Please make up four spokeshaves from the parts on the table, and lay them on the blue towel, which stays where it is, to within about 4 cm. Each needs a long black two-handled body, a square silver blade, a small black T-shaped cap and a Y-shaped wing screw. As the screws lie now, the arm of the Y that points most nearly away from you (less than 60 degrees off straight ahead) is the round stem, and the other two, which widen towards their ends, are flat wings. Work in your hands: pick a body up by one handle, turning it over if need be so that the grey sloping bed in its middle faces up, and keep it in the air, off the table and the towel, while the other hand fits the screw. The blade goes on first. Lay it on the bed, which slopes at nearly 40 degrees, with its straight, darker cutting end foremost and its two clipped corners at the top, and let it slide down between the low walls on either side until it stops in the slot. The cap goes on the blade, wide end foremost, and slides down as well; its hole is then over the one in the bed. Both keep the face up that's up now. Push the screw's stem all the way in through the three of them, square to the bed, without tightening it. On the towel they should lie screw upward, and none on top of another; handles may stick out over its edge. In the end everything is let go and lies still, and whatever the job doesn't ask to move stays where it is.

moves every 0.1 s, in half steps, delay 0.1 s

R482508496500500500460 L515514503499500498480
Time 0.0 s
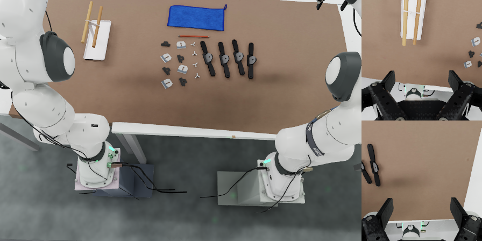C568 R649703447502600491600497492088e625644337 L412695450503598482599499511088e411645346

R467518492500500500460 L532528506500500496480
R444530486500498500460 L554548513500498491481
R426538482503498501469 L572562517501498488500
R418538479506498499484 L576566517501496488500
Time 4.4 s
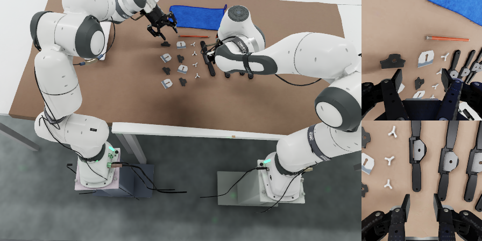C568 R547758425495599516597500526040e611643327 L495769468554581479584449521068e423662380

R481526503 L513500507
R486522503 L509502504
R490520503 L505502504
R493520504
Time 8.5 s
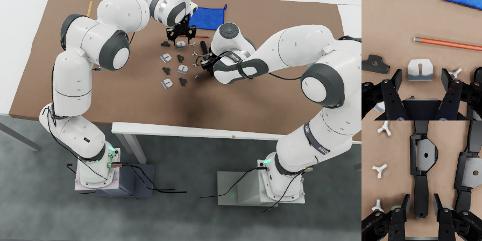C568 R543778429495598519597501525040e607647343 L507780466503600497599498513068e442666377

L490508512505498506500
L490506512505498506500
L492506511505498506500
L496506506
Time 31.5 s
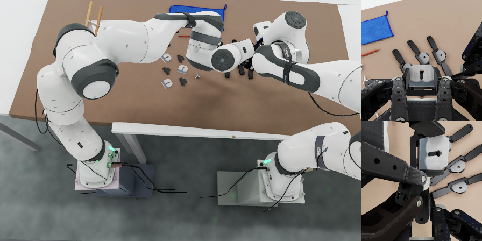C568 R578747414483597518543491590024e629644297 L566741425530573561589501455044e443653351

hold
L504502500
L507502501
L507502501
L507502501
L507502501
L505500502
L504500500
L503496501
L502496499
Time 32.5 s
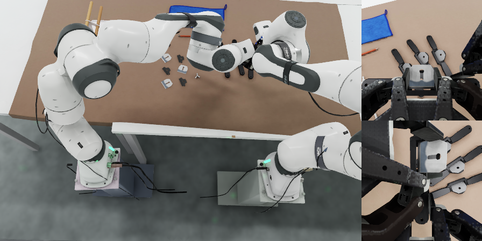C568 R578746414483597518543491590024e629644297 L566742425530573561589501455044e443653352

L502494499
L502494499
L502494499
L502496499
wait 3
L499496498
L497494499
L497494499
L497496499
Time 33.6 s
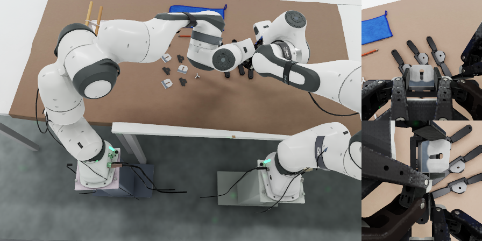C568 R578746414483597518543491590024e629644297 L566741425530573561589500455044e443653352

L496498497
L495500498
L491502500
L492502502
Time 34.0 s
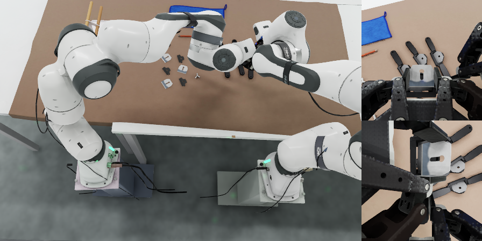C568 R578747414483597518543491590024e629644297 L567741425531573562589500455044e443653352

L490502503
L492502502
L492502502
L493502499
L493502499
L493502499
L496500500
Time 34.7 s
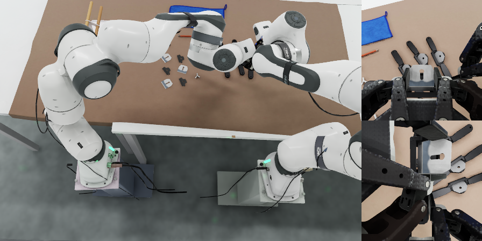C568 R578747414483597518543491590024e629644297 L567741425530573562589501455044e443653352

L496498500
L496498500
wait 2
L499496498
L499496498
hold
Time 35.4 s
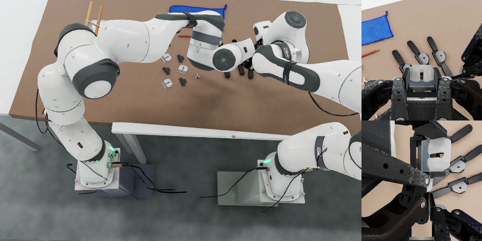C568 R578747414483597518543491590024e629644297 L566741425530573562589501455044e443653352

hold
hold
hold
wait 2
L502502499500500500514
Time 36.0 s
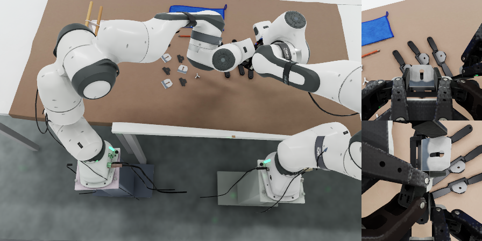C568 R578747414483597518543491590024e629644297 L566741425530573562589501455044e443653352

L502502499500500500510
L502502499500500500510
L502502499500500500505
hold
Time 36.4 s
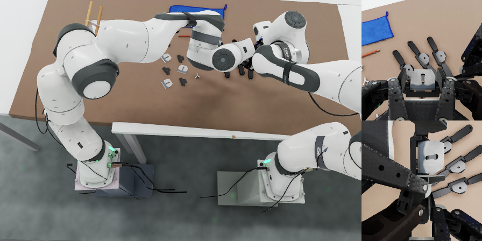C568 R578747414483597518543491590024e629644297 L566741425530573562589501455053e443653351

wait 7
L490486489
L478470480
L451458478499498503500
L425446480498498505500
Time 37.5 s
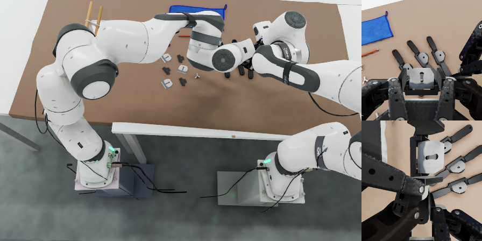C568 R578747414483597518543491590024e629644297 L565739423530573561589501455053e441652350

L417448486499496507500
L402468489501496511500
L393488489500494513500
L393506487498494514500
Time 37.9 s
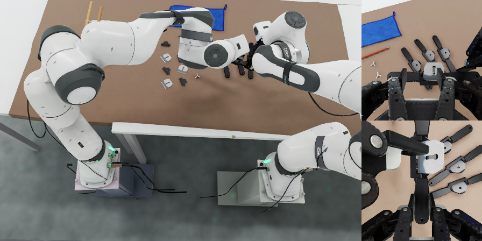C568 R578747414483597518543491590024e629644297 L556734422528574561590503456053e434648345

L393522489498492514500
L396530490499492516500
L397538492499492516500
L420528494500494513500
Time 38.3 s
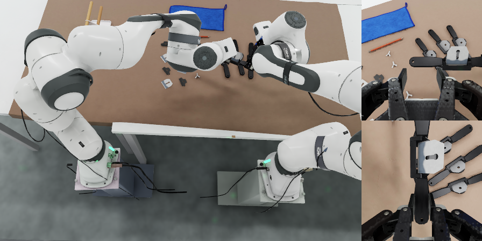C568 R578747414483597518543491590024e629644297 L542738421521577561591508459053e428646340

L421528495498494514500
L419530496498494514500
L411536498499494516500
L428526499499494512500
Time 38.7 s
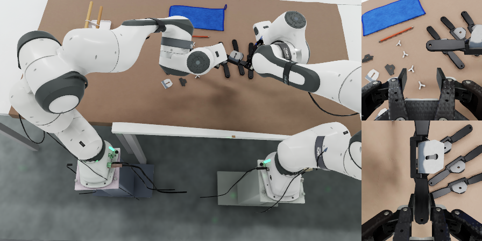C568 R578747414483597518543491590024e629644297 L530746420513579560591515461053e425645338

L425526498500494513500
L420526498500494513500
L411532498501494515500
L428522501502496513500
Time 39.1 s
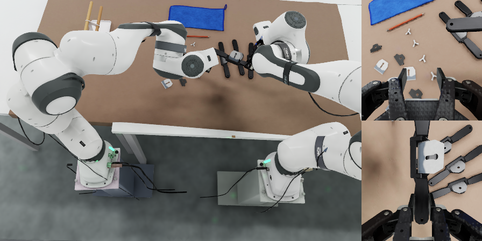C568 R578747414483597518543491590024e629644297 L521752419507581559591519463053e423644336

L427522502502496513500
L423522503503496514500
L414528503503496514500
L430520504504498512500
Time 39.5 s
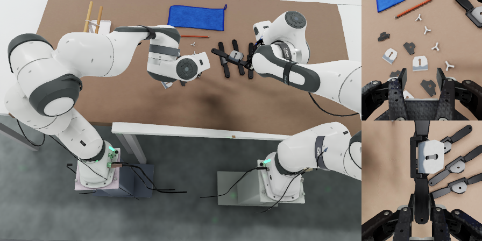C568 R578747414483597518543491590024e629645297 L511759418500582557591524466053e422644335

L434516507505498511500
L441512508507500510500
L444510509507500510500
L450508508508500507500
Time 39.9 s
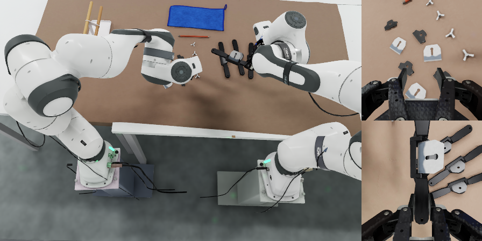C568 R578747414483597518543491590024e629645297 L501765417494583555590528467053e421644335

L457502508507500505500
L469494509508500503500
L476492510509498500500
L479490511509500500500
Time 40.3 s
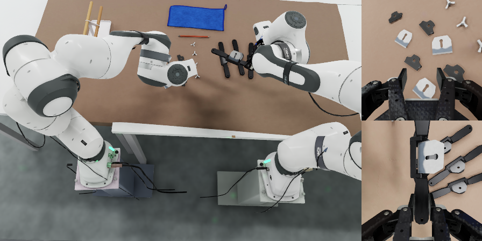C568 R578747414483597518543491590024e629645297 L495768417491583555589532467053e420644334

L480492510509500500500
L480492510509500500500
L480492510509498500500
L481492512508498498500
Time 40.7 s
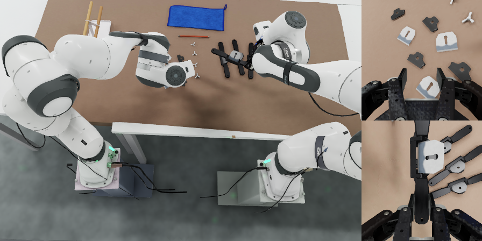C568 R578747414483597518543491590024e629645297 L493770417490583555588533467053e420644334

L486488512508500498500
L490484512508500498500
L497482511508500498500
L499482512507500496500
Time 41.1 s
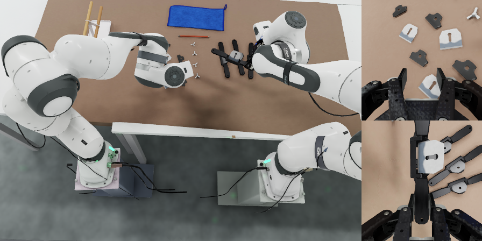C568 R578747414483597518543491590024e629645297 L491771417488583555588534468053e420644334

L499482512507500496500
L499482512507500496500
L500484509507500496500
L500488504
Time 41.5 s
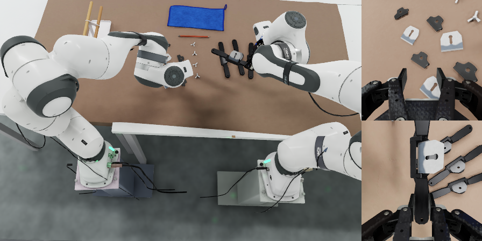C568 R578747414483597518543491590024e629645297 L491769418489582556589534469053e419644334

L500496500
hold
hold
hold
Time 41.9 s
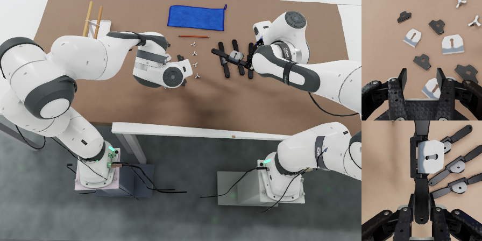C568 R578747414483597518543491590024e629645297 L491768418490581558589534469053e418644333

hold
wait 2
R498500501500498504490 L503502510487510502500
R497500504502496508490 L503504519475520504500
R496500502502496508490 L502504526464528505500
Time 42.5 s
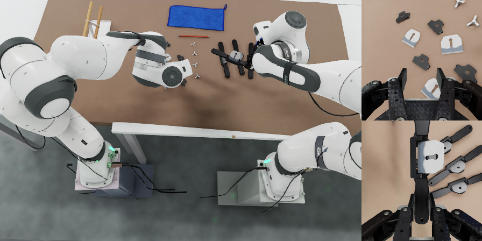C568 R578747414483597518543491590024e630645297 L491768419492583556588532465053e418644333

R495498503504498507490 L504504529460530505500
R494498501 L508502529459530503500
R494498501 L515504526457532504500
R494498501 L521508523457532504500
